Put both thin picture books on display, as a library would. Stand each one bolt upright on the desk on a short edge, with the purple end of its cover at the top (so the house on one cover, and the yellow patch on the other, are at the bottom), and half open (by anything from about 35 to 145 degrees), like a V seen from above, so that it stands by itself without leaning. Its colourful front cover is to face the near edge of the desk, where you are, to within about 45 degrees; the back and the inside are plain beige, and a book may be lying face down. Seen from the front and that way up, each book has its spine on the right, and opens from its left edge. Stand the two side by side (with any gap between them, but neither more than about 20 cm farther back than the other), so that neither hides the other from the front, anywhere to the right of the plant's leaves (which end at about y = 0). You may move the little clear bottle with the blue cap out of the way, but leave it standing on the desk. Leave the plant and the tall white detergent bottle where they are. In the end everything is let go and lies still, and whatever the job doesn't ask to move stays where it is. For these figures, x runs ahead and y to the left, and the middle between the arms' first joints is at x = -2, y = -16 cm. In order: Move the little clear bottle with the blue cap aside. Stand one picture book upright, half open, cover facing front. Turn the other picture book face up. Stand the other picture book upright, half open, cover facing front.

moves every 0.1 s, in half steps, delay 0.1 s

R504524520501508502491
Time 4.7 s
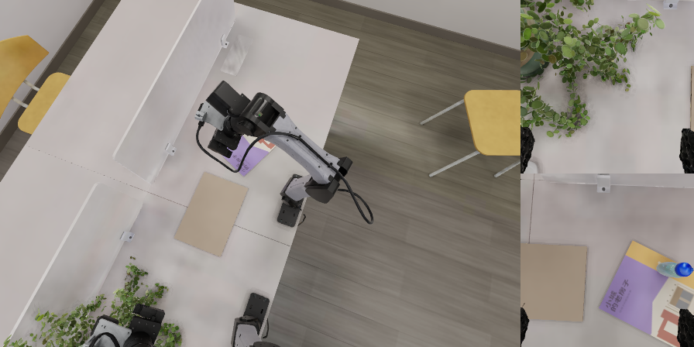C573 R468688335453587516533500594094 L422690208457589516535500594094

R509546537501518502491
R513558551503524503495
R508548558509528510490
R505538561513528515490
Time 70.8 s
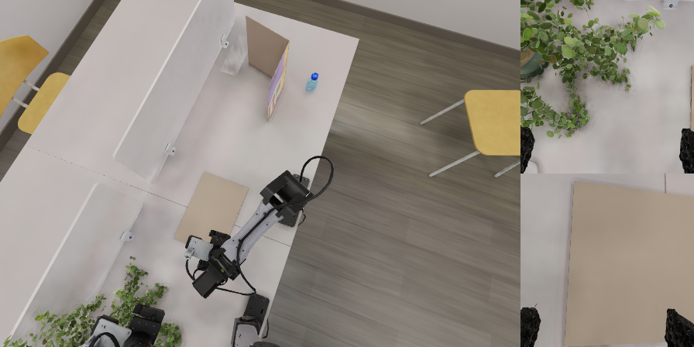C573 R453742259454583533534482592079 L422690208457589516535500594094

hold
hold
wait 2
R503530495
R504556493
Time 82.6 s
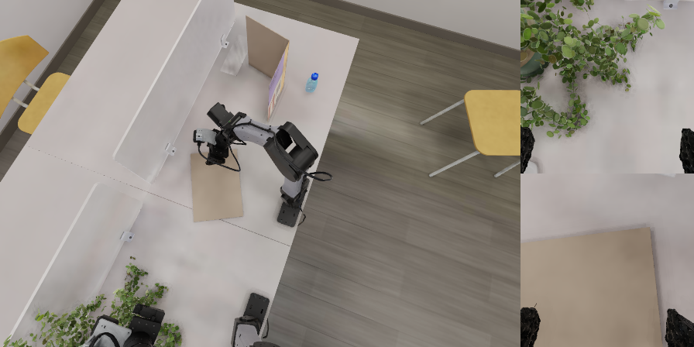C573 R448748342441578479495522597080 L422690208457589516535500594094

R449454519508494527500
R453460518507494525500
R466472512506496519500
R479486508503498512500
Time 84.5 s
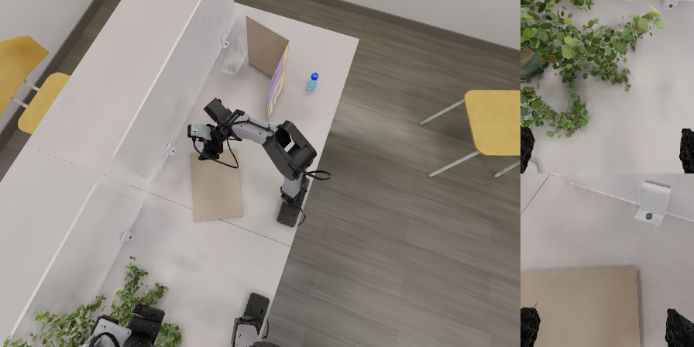C573 R441743345432570480489518598080 L422690208457589516535500594094

R510566493
R507556496
R504552499
R505550496
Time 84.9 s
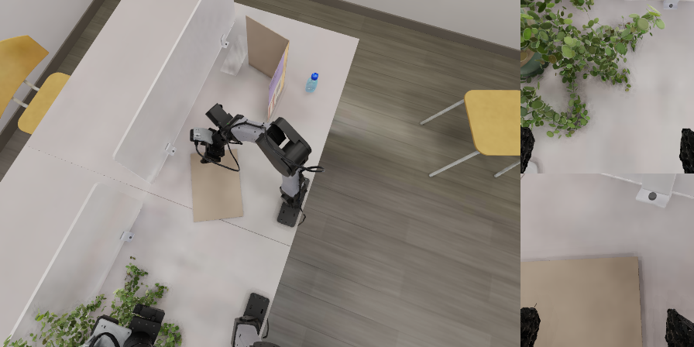C573 R442752344433571479489519598080 L422690208457589516535500594094

R505536496
R505530496
R507528496
R508530493
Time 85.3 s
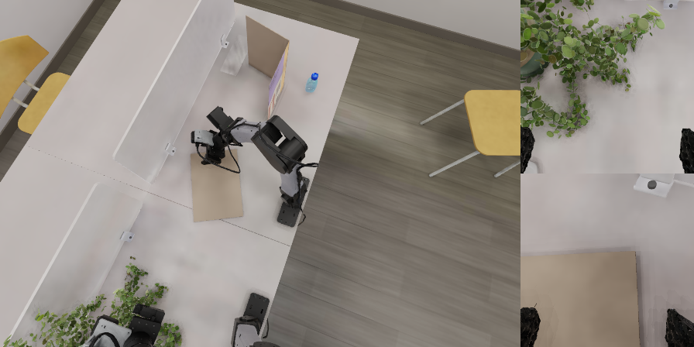C573 R441756345432570480489517598080 L422690208457589516535500594094

R512534490
R512534490
R510528493
R510526493
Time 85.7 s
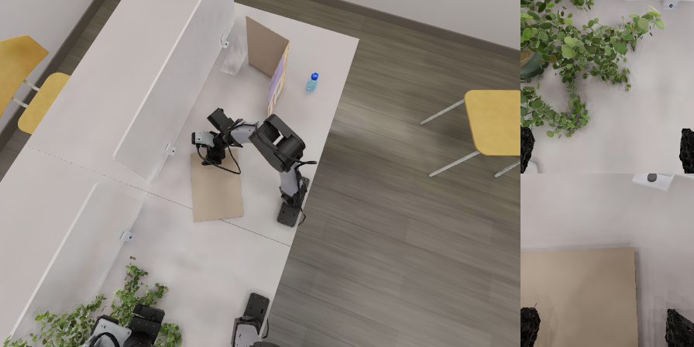C573 R441759345432570480489517598080 L422690208457589516535500594094

R510524491
R512522490
R514520490
R514518490
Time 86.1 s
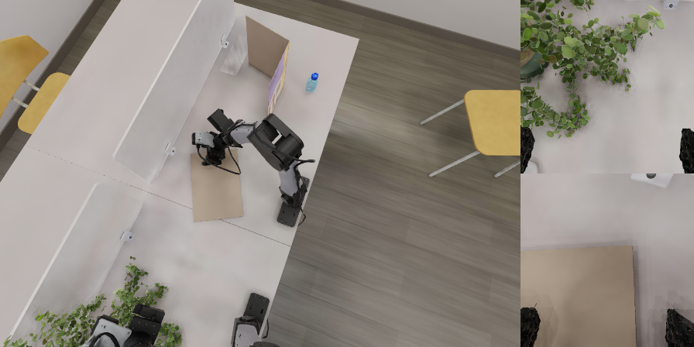C573 R441760345431570480489517598080 L422690208457589516535500594094

R511516488
R513518488
R513518488
R512514490
R505506496
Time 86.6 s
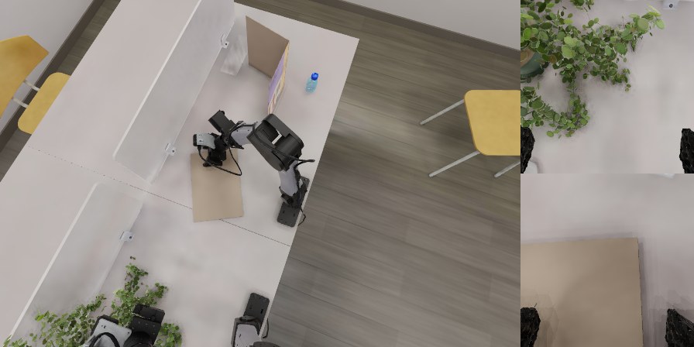C573 R442761344432570480489517598080 L422690208457589516535500594094

R505506496
R505506496
R505506496
R505506496
